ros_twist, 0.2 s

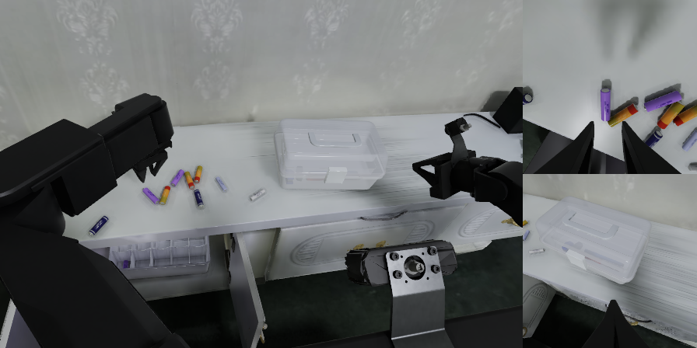R 506 -286 517, 77 27 -58, 34 -94 1, 0. L 648 257 399, 0 1 -100, 56 -83 0, 27. Base. Camera 80 194 1022, 64 -22 -73, -20 -97 12

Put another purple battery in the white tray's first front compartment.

right_twist: {linear: {x: 0.000, y: 0.000, z: 0.000}, angular: {x: 0.00, y: 0.00, z: 0.00}}
right_gripper: {position: 0.000}
left_twist: {linear: {x: 0.036, y: 0.009, z: -0.026}, angular: {x: 0.02, y: -0.14, z: -0.04}}
left_gripper: {position: 0.027}
cmd_vel: {linear: {x: 0.000, y: 0.000}, angular: {z: 0.00}}
